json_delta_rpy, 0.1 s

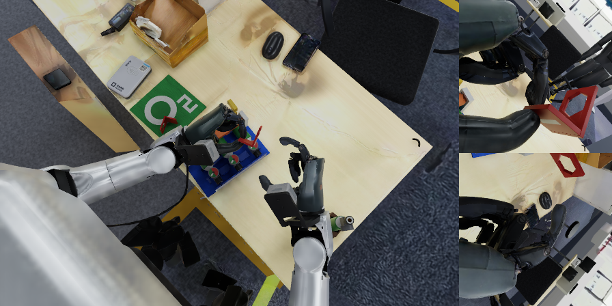R 382 9 268, -1 96 -28, 82 17 54, 61, tips 23 84 132, 2 170 142, -23 94 76, -48 99 82, -69 120 74. L 383 91 235, 38 -90 -22, -83 -22 -52, 1, tips 20 -69 82, 7 -122 130, -18 -102 65, -33 -120 76, -54 -128 64. Camera 180 -41 901, 23 20 -95, 66 -75 0

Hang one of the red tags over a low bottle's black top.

{"right": {"position": {"x": 0.3, "y": -1.7, "z": -0.9}, "rotation": {"roll": -0.1, "pitch": 0.0, "yaw": -0.2}, "grip": 0.69}, "left": {"position": {"x": -0.2, "y": -4.0, "z": 2.4}, "rotation": {"roll": -1.9, "pitch": -0.4, "yaw": 0.1}, "grip": 0.00}}
